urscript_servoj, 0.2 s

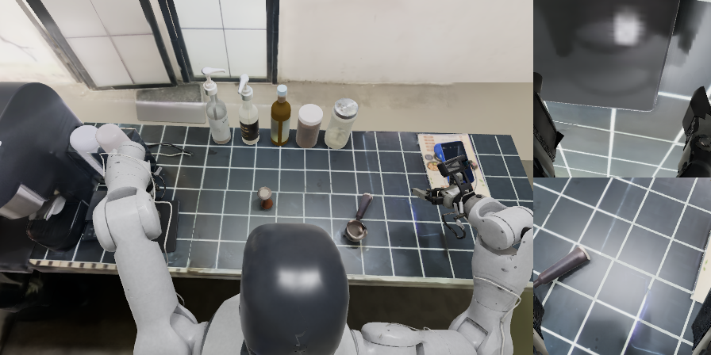R joints -67 -22 117 -104 -4 -15 80, 456 -436 243, 75 33 -57, 40 -91 1, 121. L joints 131 74 -71 -74 -145 56 -35, 426 442 52, -14 -2 -99, 98 11 -14, 100. Camera 16 22 1070, 46 3 -89, 5 -100 -1
servoj([-1.1732, -0.3832, 2.0377, -1.8097, -0.0773, -0.2550, 1.4016]) # right
rq_move(0) # right
servoj([2.2795, 1.2977, -1.2411, -1.2957, -2.5245, 0.9700, -0.6133]) # left
rq_move(43) # left

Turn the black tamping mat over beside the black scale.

servoj([2.2829, 1.2984, -1.2396, -1.2904, -2.5184, 0.9723, -0.6147]) # left
rq_move(44) # left
